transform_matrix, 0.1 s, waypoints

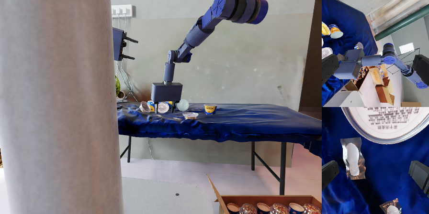R 475 -58 28, 21 14 -97, 52 -85 -1, 82. L 474 102 340, 24 -93 -27, -36 -34 87, 81. Camera -411 -202 217, 97 18 -18, 18 -98 0
right matrix: 0.828 0.520 0.209 0.475 0.501 -0.854 0.138 -0.058 0.251 -0.010 -0.968 0.028; gripper: 0.082
left matrix: 0.901 -0.359 0.244 0.474 0.116 -0.342 -0.932 0.102 0.418 0.868 -0.266 0.340; gripper: 0.081

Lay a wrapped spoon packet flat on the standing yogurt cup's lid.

right matrix: 0.810 0.564 0.159 0.460 0.552 -0.826 0.114 -0.026 0.195 -0.005 -0.981 0.032
left matrix: 0.902 -0.358 0.243 0.474 0.110 -0.354 -0.929 0.101 0.418 0.864 -0.279 0.340; gripper: 0.082
